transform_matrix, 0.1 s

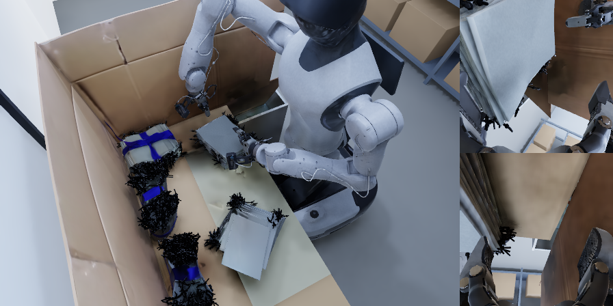R 322 -364 121, -11 -3 -99, 21 -98 1, 101. L 269 -92 161, 25 -82 -51, -2 -53 85, 121. Camera 597 528 1186, -23 -48 -85, -90 43 0
right matrix: 0.972 0.210 -0.108 0.322 0.208 -0.978 -0.034 -0.364 -0.113 0.011 -0.994 0.121; gripper: 0.101
left matrix: 0.967 -0.019 0.253 0.269 0.205 -0.527 -0.825 -0.092 0.149 0.850 -0.506 0.161; gripper: 0.121

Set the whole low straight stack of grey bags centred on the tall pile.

right matrix: 0.972 0.212 -0.105 0.321 0.209 -0.977 -0.040 -0.367 -0.111 0.016 -0.994 0.086; gripper: 0.104
left matrix: 0.968 -0.009 0.250 0.265 0.207 -0.531 -0.822 -0.090 0.140 0.848 -0.512 0.127
